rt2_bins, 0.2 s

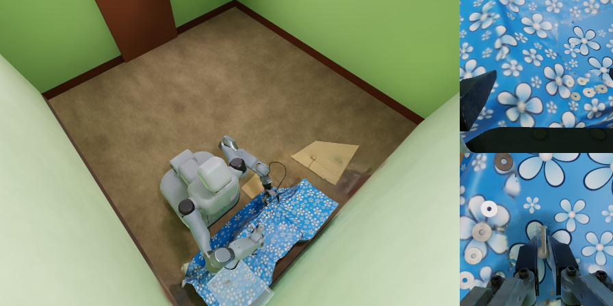R 359 104 15, -13 32 -94, 93 36 -1, 11. L 295 320 108, 77 -26 -59, -29 -96 4, 101. Camera 440 -253 1860, -36 31 -88, 66 76 0

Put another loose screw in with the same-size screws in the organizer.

0 129 127 121 128 128 128 226 128 128 128 128 128 128 0
